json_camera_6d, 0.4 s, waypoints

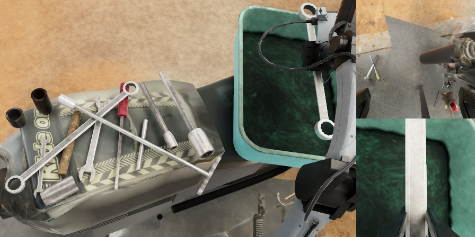R 342 -154 827, 9 -13 99, 100 -1 -9, 20. L -484 137 518, -24 1 97, 96 -16 24, 98. Camera 752, 13 -46 -88
{"right": {"position": [0.342, -0.154, 0.827], "rotation": [-0.023, -0.992, -0.127, 0.996, -0.011, -0.092], "gripper": 0.020}, "left": {"position": [-0.484, 0.137, 0.518], "rotation": [-0.152, -0.988, -0.030, 0.958, -0.155, 0.242], "gripper": 0.098}}

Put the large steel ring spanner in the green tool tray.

{"right": {"position": [0.345, -0.120, 0.898], "rotation": [0.009, -0.999, -0.049, 0.993, 0.014, -0.115], "gripper": 0.000}, "left": {"position": [-0.484, 0.137, 0.518], "rotation": [-0.152, -0.988, -0.031, 0.958, -0.155, 0.242], "gripper": 0.098}}
